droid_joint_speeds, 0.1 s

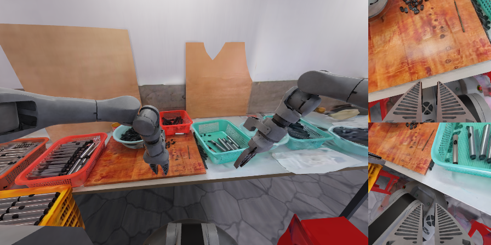R joints -9 -65 -72 -97 90 -78 11, 257 -211 143, 11 39 -91, 54 -80 -28, 27. L joints -1 49 102 -103 -144 35 61, 284 142 71, 26 -3 -97, -13 -99 -1, 35. Base. Camera -242 24 606, 89 1 -46, 1 -100 -1

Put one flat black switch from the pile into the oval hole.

[0.00, 0.00, 0.00, 0.00, 0.00, 0.00, 0.00, 0.77, 0.00, 0.00, 0.00, 0.00, 0.00, 0.00, 0.00, 0.70, 0.048, 0.007, -0.02]
